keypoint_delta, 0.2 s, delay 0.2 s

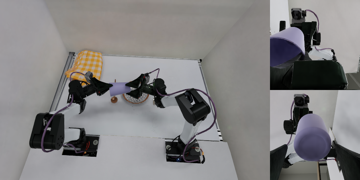R -27 729 469, -94 0 33, 1 100 0, 95. L -131 690 464, 84 1 55, 0 -100 1, 5. Camera 914, 2 85 53, 100 -2 0

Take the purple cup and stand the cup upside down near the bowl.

R485501507498508503501499500 L500500500500505500500494500
